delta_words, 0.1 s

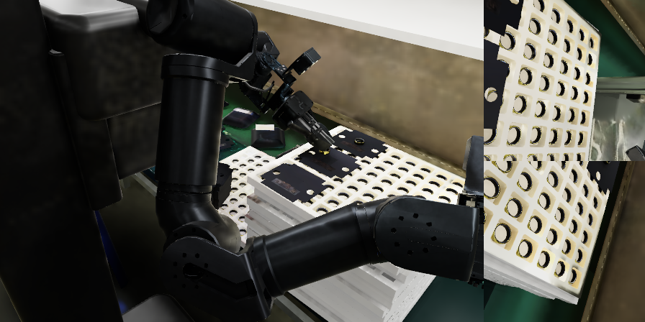R 339 445 500, 27 57 78, 94 2 -33, 107. L 179 435 746, 70 57 -43, -53 0 -85, 7. Camera 707, 0 54 84, 100 0 0

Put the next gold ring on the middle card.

L right 8 down 11 near 4 tipaway 0 open 6
